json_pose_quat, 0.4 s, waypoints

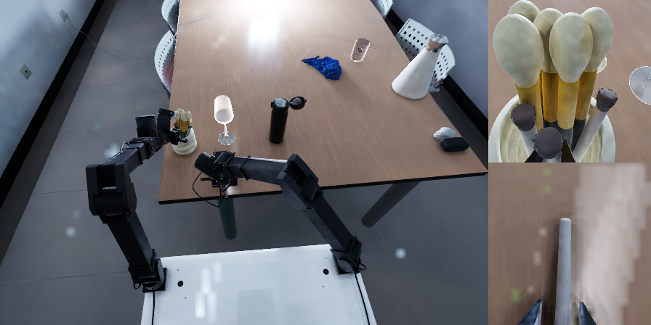R 344 69 13, 42 -2 -91, -1 -100 2, 24. L 518 247 121, 75 -35 -57, -42 -91 1, 10. Camera -179 22 881, 57 -3 -82, -8 -100 -2
{"right": {"position": [0.344, 0.069, 0.013], "rotation": [0.012, 0.977, -0.003, 0.215], "gripper": 0.024}, "left": {"position": [0.518, 0.247, 0.121], "rotation": [0.104, 0.865, -0.186, 0.453], "gripper": 0.010}}

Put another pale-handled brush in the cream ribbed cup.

{"right": {"position": [0.343, 0.070, 0.012], "rotation": [0.008, 0.977, -0.004, 0.211], "gripper": 0.000}, "left": {"position": [0.518, 0.246, 0.121], "rotation": [0.105, 0.865, -0.188, 0.454], "gripper": 0.025}}
